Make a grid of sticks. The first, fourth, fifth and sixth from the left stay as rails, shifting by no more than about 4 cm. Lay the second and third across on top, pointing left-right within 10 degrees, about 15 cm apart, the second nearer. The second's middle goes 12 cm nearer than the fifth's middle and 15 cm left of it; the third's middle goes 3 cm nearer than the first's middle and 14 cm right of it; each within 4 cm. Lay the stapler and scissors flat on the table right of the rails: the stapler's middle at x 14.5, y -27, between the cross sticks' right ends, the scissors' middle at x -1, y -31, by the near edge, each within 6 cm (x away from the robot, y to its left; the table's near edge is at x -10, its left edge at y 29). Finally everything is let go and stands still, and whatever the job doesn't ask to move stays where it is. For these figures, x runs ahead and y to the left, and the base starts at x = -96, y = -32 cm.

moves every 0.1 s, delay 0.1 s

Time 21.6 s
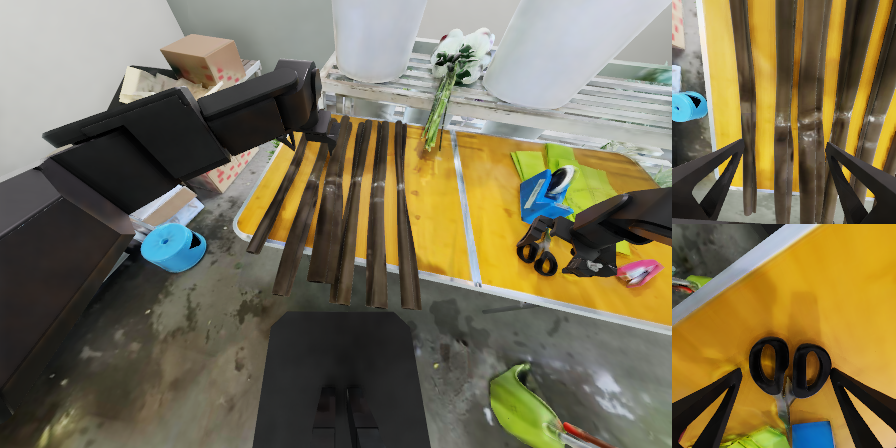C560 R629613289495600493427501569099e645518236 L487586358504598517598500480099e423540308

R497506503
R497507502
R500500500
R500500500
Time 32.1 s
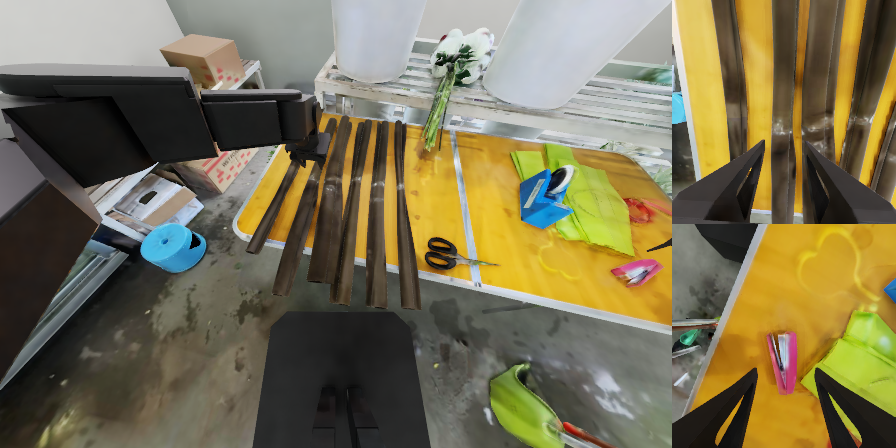C560 R679599278476597495476499597064e646515231 L486599356504598517598499480047e424527311

R505508496 L500511499
R505508496 L500510499
R505508495499499501500 L501510499
R505508495 L500511499
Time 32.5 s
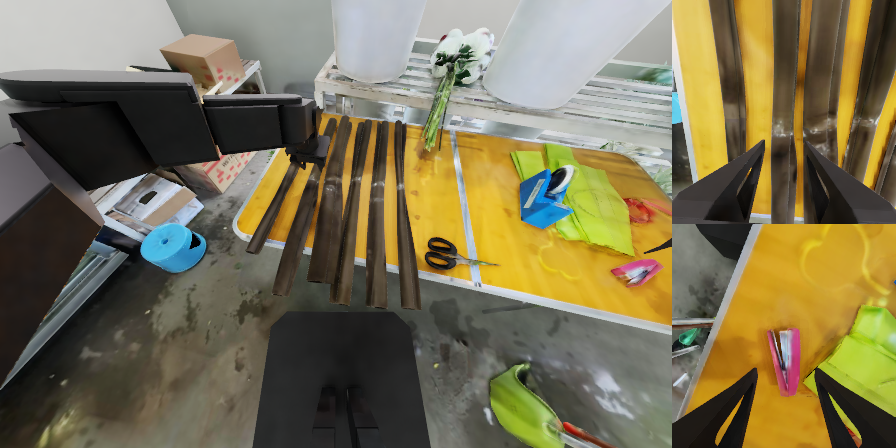C560 R681602278475597495476499597064e646517233 L486601356504598517598500481047e424529311

R505507495 L500510499
R502504496 L501508499
R500502496 L501506500
R500502496 L501506500
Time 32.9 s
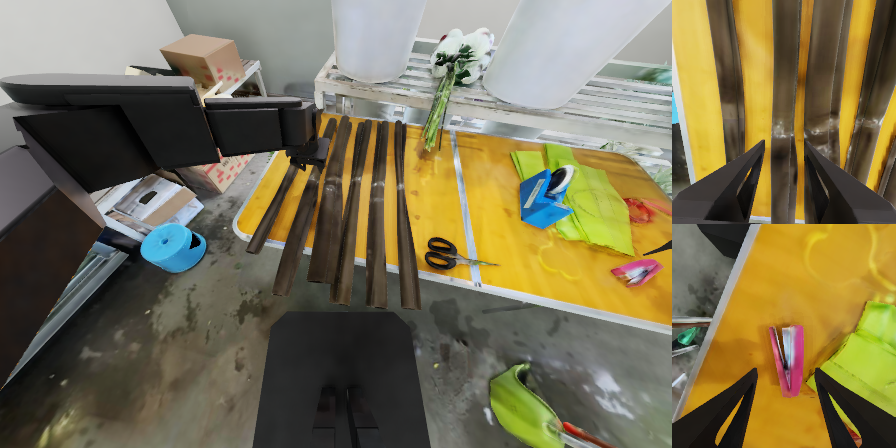C560 R682603278475597495476499597064e645518234 L485602356504598517598500481047e424529310

R500502496 L501506500
R500501497 L502506500
L502505499
L502502499
